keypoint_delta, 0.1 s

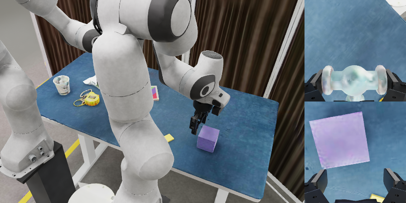R 199 757 763, -1 100 -1, -56 -1 -83, 73. L -158 702 931, 3 99 -12, -95 -1 -32, 72. Camera 856, 1 64 77, 100 -1 0

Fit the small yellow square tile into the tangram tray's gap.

R470497505492499477513500524 L475489528545498498470497472
